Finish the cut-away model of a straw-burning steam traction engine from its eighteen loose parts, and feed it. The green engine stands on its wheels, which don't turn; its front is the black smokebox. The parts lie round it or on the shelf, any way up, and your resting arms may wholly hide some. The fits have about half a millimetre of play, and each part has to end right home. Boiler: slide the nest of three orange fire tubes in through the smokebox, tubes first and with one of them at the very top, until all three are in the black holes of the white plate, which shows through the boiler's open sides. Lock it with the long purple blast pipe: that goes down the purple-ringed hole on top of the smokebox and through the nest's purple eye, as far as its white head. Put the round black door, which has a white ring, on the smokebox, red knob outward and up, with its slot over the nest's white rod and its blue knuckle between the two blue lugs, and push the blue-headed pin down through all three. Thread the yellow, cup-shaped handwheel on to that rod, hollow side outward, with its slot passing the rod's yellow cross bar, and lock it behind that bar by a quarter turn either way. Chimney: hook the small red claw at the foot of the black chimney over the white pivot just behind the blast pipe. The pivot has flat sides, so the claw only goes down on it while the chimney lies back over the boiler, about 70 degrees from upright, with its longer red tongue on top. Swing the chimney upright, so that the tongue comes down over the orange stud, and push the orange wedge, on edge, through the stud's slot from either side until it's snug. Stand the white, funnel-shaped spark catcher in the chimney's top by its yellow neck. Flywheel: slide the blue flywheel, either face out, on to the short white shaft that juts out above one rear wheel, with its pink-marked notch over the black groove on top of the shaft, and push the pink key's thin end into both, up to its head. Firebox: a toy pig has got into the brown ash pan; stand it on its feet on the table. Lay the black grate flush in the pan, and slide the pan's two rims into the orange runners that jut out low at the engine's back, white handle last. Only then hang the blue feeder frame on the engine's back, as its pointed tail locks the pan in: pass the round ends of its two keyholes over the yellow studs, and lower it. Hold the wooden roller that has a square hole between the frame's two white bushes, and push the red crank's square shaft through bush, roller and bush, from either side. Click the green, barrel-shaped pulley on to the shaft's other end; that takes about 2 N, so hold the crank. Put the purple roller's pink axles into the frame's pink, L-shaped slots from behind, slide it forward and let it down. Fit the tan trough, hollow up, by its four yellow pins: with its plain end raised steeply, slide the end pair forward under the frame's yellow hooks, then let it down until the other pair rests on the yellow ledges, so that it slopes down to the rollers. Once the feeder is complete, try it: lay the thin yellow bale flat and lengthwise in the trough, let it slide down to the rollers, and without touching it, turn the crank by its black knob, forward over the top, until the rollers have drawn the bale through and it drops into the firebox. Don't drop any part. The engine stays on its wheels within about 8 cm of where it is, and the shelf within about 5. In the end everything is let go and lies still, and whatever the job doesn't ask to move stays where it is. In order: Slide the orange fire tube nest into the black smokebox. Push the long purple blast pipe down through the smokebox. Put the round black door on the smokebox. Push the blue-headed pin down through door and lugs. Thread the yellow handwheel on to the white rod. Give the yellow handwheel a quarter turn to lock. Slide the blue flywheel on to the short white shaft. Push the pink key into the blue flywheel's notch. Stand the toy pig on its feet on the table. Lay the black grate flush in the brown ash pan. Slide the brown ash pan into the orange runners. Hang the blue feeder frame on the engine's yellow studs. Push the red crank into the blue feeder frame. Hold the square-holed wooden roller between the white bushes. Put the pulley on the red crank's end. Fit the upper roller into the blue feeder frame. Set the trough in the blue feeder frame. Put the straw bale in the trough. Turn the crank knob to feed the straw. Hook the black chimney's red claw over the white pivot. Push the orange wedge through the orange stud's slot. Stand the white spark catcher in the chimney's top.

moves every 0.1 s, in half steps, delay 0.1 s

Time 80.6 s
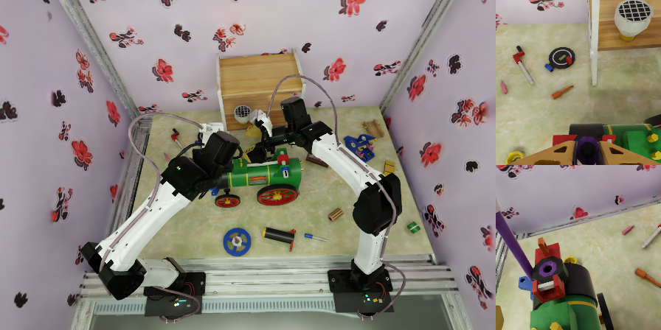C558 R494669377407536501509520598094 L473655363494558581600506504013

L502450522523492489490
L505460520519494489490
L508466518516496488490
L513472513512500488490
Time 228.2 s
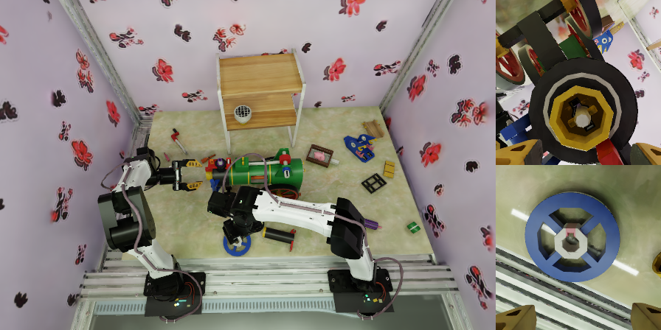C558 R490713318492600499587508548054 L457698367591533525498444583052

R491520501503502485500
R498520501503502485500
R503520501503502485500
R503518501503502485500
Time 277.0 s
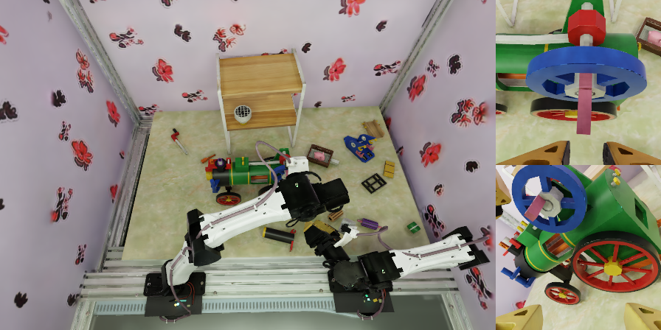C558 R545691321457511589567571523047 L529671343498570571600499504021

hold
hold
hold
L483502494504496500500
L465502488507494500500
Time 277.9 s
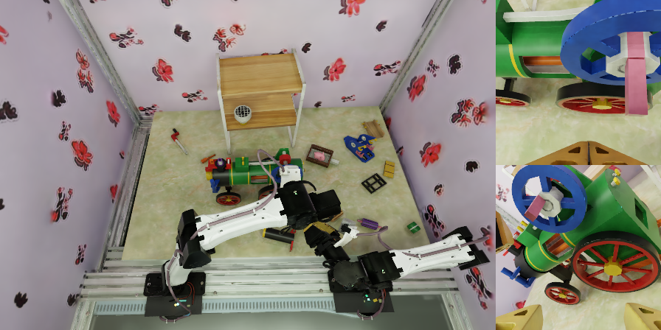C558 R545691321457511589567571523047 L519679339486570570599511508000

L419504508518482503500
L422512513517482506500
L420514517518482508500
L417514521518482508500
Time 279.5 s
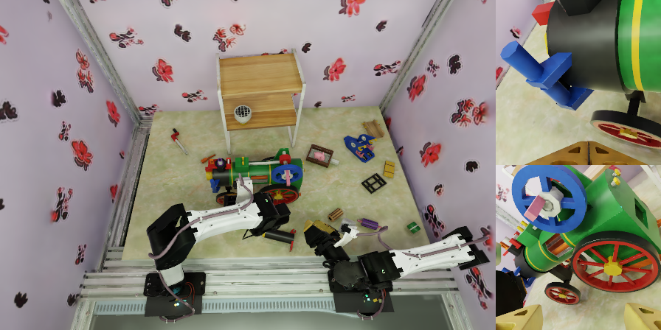C558 R545691321457511589567571523047 L479698346447548570584542535000

L480512521504498511500
L482514517503498512500
L482512517501498513500
L482512517501498513500
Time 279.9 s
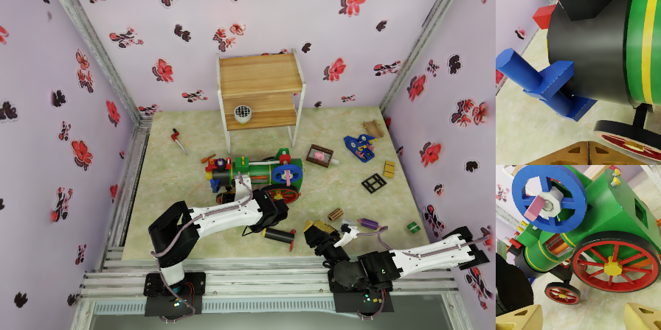C558 R545691321457511589567571523047 L478700348444546569582544537000

L483508515503500512500
L487502513503500510500
L489500509502502508500
L488500507502502508500
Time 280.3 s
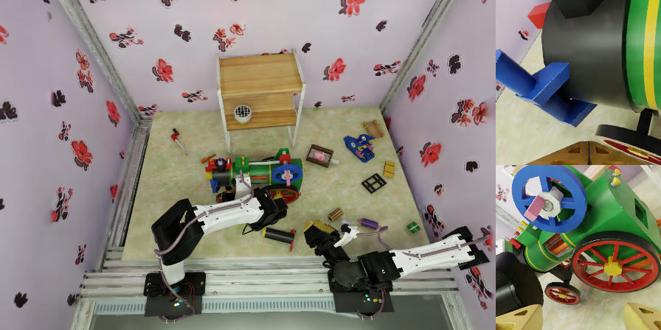C558 R545691321457511589567571523047 L477701350443545568581546537000

L488500507502502508500
L487500505502500508500
L489500504501500506500
L494498501
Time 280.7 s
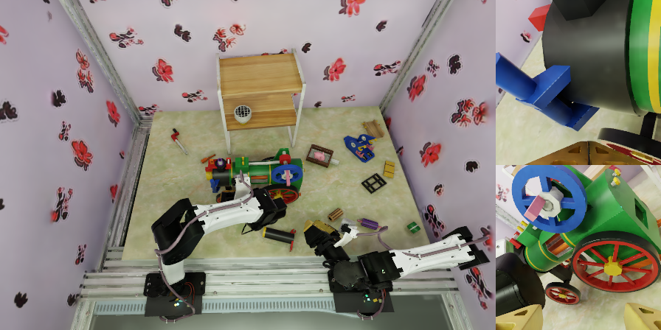C558 R545691321457511589567571523047 L476701350442544569580548537000

hold
hold
hold
L499500505
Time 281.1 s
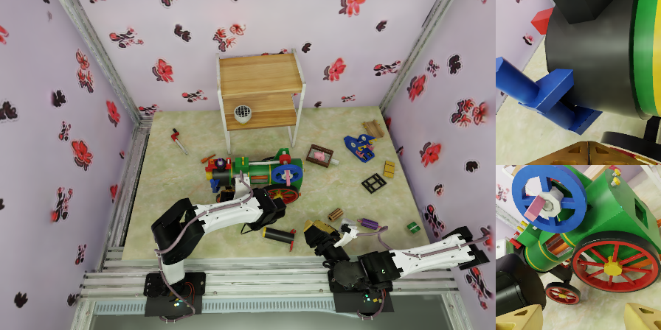C558 R545691321457511589567571523047 L476701350441543569579548537000

L500502512
L500502512
L502502515
L505502516
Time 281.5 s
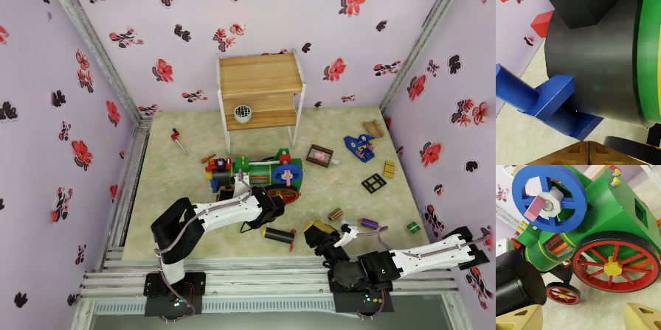C558 R545691321457511589567571523047 L475701352441543568579549537000

L504500514
L505500516
L507500519
L507500517
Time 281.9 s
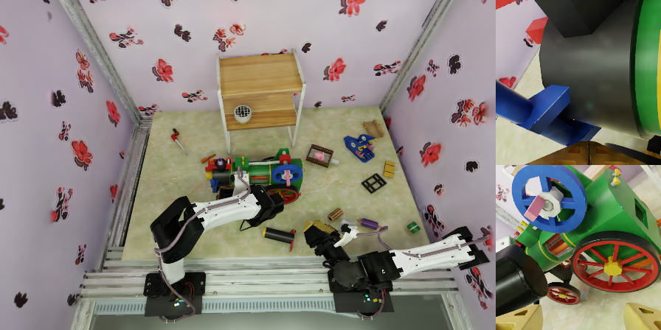C558 R545691321457511589567571523047 L474702354441543568578550537000

L508500518502504496500
L508498518502506496500
L507498517504506495500
L503496517504508495500
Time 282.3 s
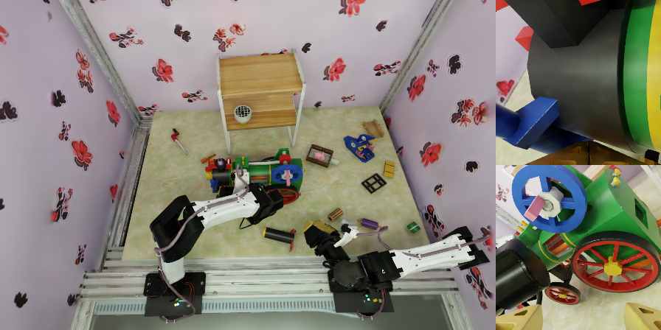C558 R545691321457511589567571523047 L474703355441542569578552535000

L504490523507508491500
L504484523508506490500
L505476525511508487500
L507474528512508486500
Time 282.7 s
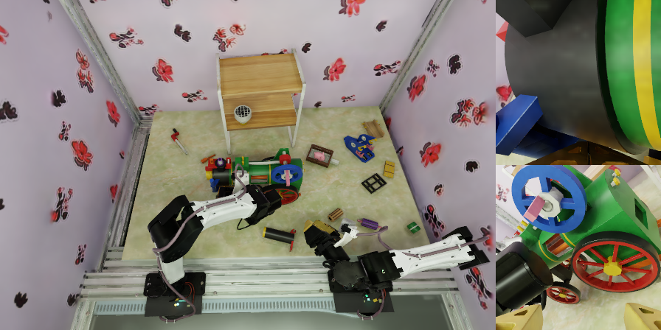C558 R545691321457511589567571523047 L474705356443543570578556530000

L509472527514508485500
L509470532514508485500
L510470533516508484500
L510468529516506484500
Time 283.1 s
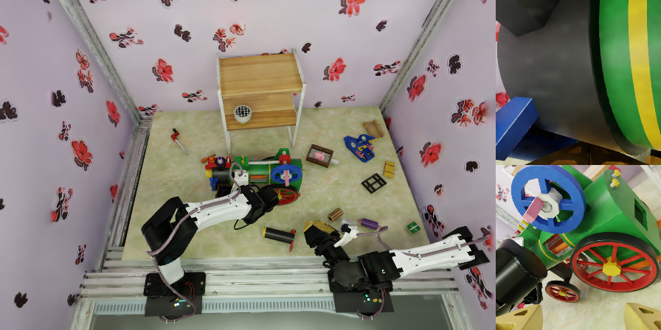C558 R545691321457511589567571523047 L473706358446544571578557525000

L511468531516506484500
L510468533516508484500
L512466532518508483500
L515466533517506481500
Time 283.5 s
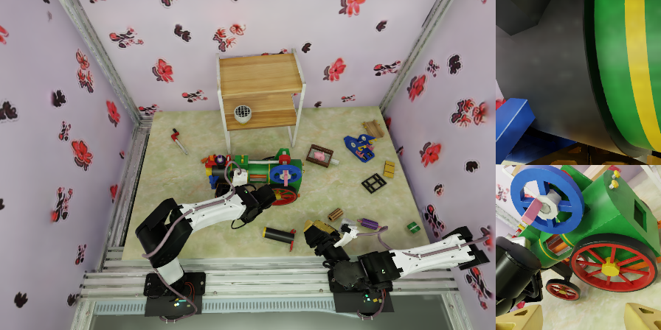C558 R545691321457511589567571523047 L472706360448544573579558521000

L517464536517504481500
L518464531518502480500
L518464527520502479500
L519462521520500479500
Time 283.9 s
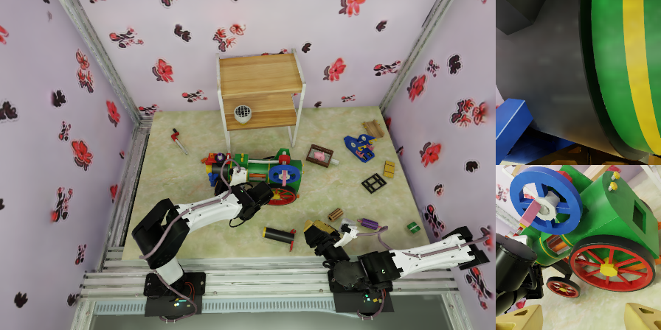C558 R545691321457511589567571523047 L471706362449544574579559519000

L519462521519500477500
L518462519519500477500
L518462519519500477500
L518464519520500479500
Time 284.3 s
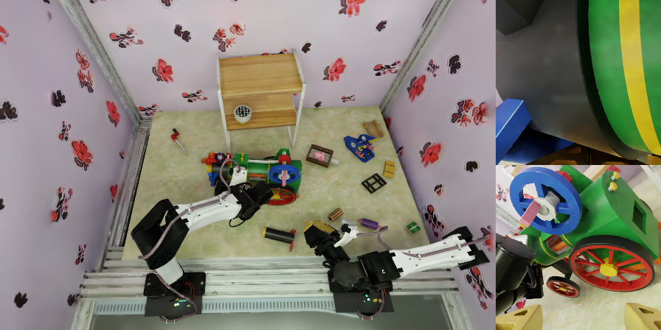C558 R545691321457511589567571523047 L472705362450544574580557520000

L516470516516498484500
L514478515513498487500
L513480513512498488500
L513480513512498488500
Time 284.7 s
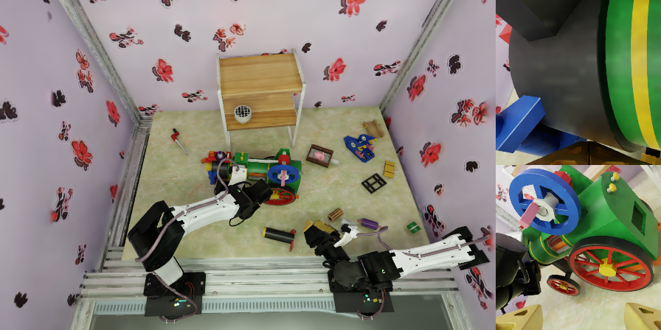C558 R545691321457511589567571523047 L472704363452544576582554521000

L512482512511498491500
L511482510509498492500
L509486507508500493500
L506490503506500494500
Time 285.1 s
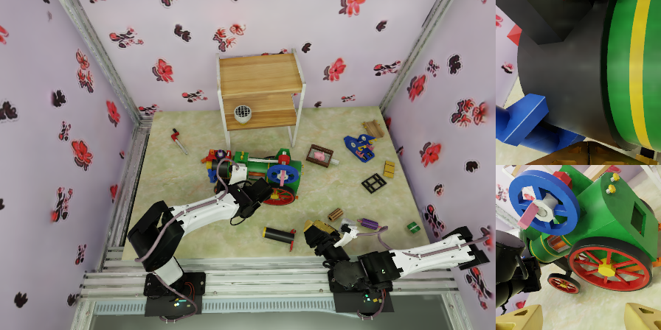C558 R545691321457511589567571523047 L473702364453543577583551523000

L503496501
hold
L501504497
L501506497
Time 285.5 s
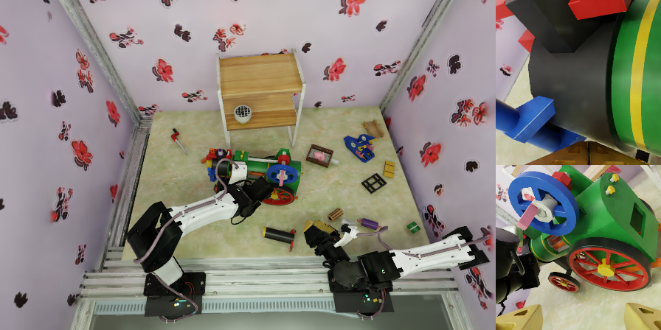C558 R545691321457511589567571523047 L474701365453542578584549525000

L499506487
L499506479
L498506473
L495510468494502506500
L492514463489502509500
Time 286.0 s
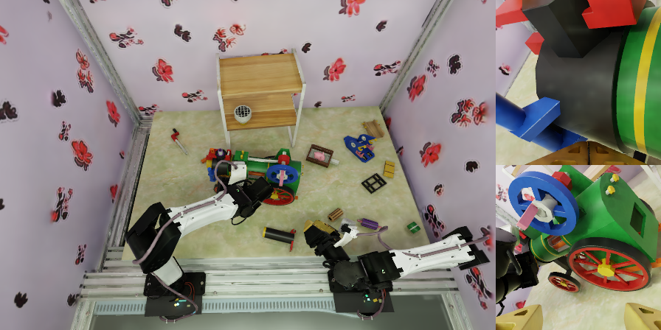C558 R545691321457511589567571523047 L475699364454540579586543528000

L487520461487502513500
L483522459485502514500
L479522461483502515500
L479522464482502517500
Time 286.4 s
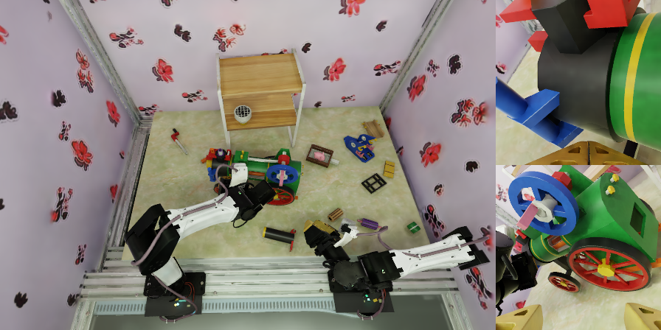C558 R545691321457511589567571523047 L476699362456540580587540529000

L477524469481502518500
L477526472482502520500
L479526473482504520500
L479526473482504520500
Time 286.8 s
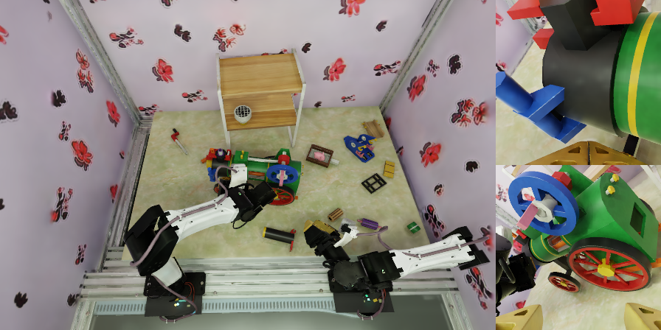C558 R545691321457511589567571523047 L476698362455540580587540529000

L479526475481504518500
L479522480484502516500
L484518484487502513500
L489512490489502509500
